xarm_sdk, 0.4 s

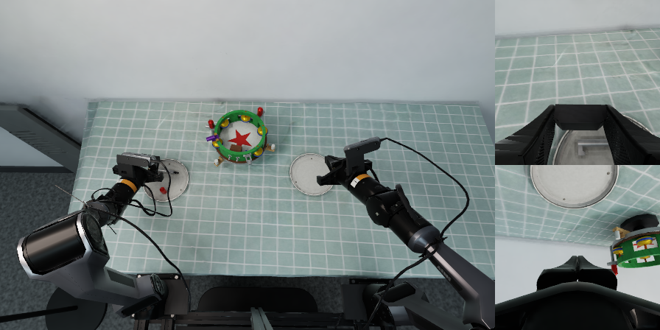R 342 -165 169, 72 30 -63, -35 93 4, 0. L 373 359 80, 84 -15 -52, -16 -99 1, 45. Camera 36 50 851, 39 1 -92, 2 -100 0
right.set_servo_cartesian([341.8, -165.4, 169.5, 176.5, 50.9, -162.0])
right.set_gripper_position(0)
left.set_servo_cartesian([373.1, 358.7, 79.5, 178.7, -58.9, -8.2])
left.set_gripper_position(389)

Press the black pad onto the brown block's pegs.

right.set_servo_cartesian([361.5, -107.5, 169.6, 175.1, 44.8, -155.9])
left.set_servo_cartesian([352.8, 303.0, 87.4, 178.9, -58.4, -8.4])
left.set_gripper_position(2)
